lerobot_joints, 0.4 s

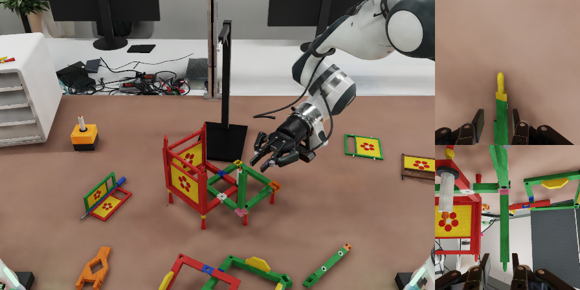R joints 52 23 -27 -129 75 87 26, 268 -118 196, -67 70 -26, -72 -69 0, 28. L joints 30 3 10 -165 -1 169 -10, 250 755 34, -1 2 -100, 79 -61 -2, 36. Camera -502 0 817, 81 -1 -59, 0 -100 1
{"right_j1.pos": 52.5, "right_j2.pos": 22.6, "right_j3.pos": -27.5, "right_j4.pos": -128.5, "right_j5.pos": 74.5, "right_j6.pos": 86.6, "right_j7.pos": 25.6, "right_grip.pos": 33, "left_j1.pos": 30.3, "left_j2.pos": 3.1, "left_j3.pos": 10.2, "left_j4.pos": -165.2, "left_j5.pos": -0.8, "left_j6.pos": 169.1, "left_j7.pos": -10.1, "left_grip.pos": 43}

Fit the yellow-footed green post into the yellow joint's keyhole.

{"right_j1.pos": 52.5, "right_j2.pos": 22.6, "right_j3.pos": -27.5, "right_j4.pos": -128.5, "right_j5.pos": 74.5, "right_j6.pos": 86.6, "right_j7.pos": 25.6, "right_grip.pos": 32, "left_j1.pos": 31.7, "left_j2.pos": 8.0, "left_j3.pos": 7.2, "left_j4.pos": -163.4, "left_j5.pos": -6.4, "left_j6.pos": 171.6, "left_j7.pos": -6.5, "left_grip.pos": 43}
